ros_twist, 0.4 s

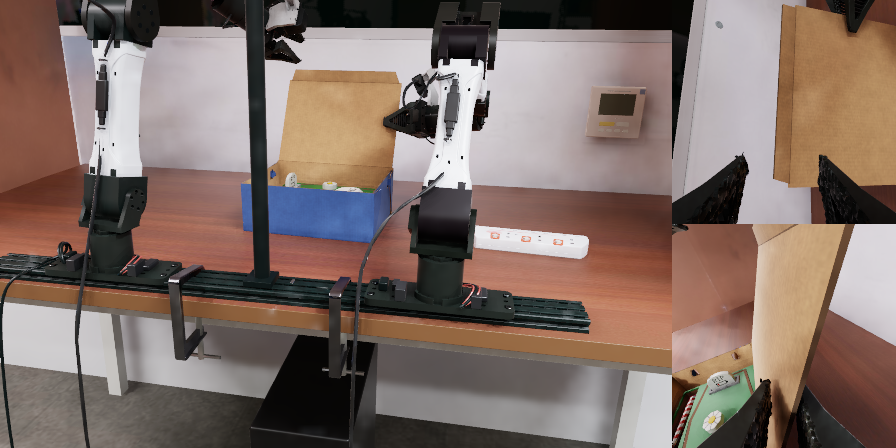R 500 -117 191, 26 96 -13, 91 -29 -29, 13. L 472 82 340, 63 -59 -51, -61 2 -79, 45. Camera -749 -257 367, 93 19 -31, 20 -98 1

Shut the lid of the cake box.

right_twist: {linear: {x: 0.000, y: 0.002, z: 0.000}, angular: {x: 0.00, y: 0.00, z: 0.00}}
right_gripper: {position: 0.012}
left_twist: {linear: {x: 0.000, y: 0.000, z: 0.000}, angular: {x: 0.00, y: 0.00, z: 0.00}}
left_gripper: {position: 0.045}
